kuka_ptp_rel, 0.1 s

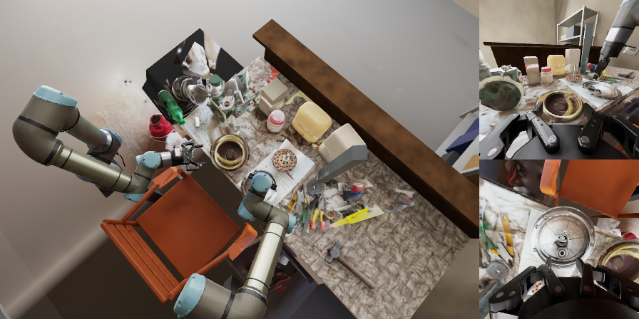R joints 109 -68 100 -136 -91 0, 567 -136 109, 21 7 -97, -34 94 0, 59. L joints 24 -87 130 -19 56 -14, 449 164 132, 82 -46 -34, -49 -87 0, 87. Camera 319 -220 1381, 19 19 -96, 72 -70 0

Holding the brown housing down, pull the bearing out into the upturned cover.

R: PTP_REL {A1 -0.02, A2 -0.27, A3 -0.09, A4 0.33, A5 0.00, A6 -0.02}
R: GRIP(58.0)
L: GRIP(87.6)
